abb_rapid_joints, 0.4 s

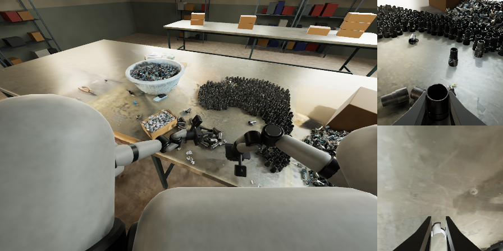R joints -5 56 -27 -126 -65 -45 -74, 396 -154 34, 13 0 -99, 10 99 1, 13. L joints -30 29 -62 -71 38 -27 -35, 509 -52 100, 24 -96 -15, -97 -25 1, 19. Torso joints 702. Base. Camera 61 61 610, 70 0 -71, 0 -100 0
T_ROB_R: MoveAbsJ [-5.2,55.9,-27.2,-126.0,-64.8,-45.1,-74.4], vmax, fine, tool0;
T_ROB_R: g_MoveTo 13.4;
T_ROB_L: MoveAbsJ [-30.0,29.0,-61.9,-71.4,37.7,-26.5,-34.7], vmax, fine, tool0;
T_ROB_L: g_MoveTo 19.0;
Set_torso [702.2];
Set_base [0.0,0.0,0.0];

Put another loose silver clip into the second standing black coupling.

T_ROB_R: MoveAbsJ [-5.3,62.2,-23.6,-131.3,-40.1,-15.9,-85.3], vmax, fine, tool0;
T_ROB_R: g_MoveTo 0.0;
T_ROB_L: MoveAbsJ [-29.9,28.8,-63.8,-73.5,36.7,-26.1,-31.2], vmax, fine, tool0;
T_ROB_L: g_MoveTo 0.0;
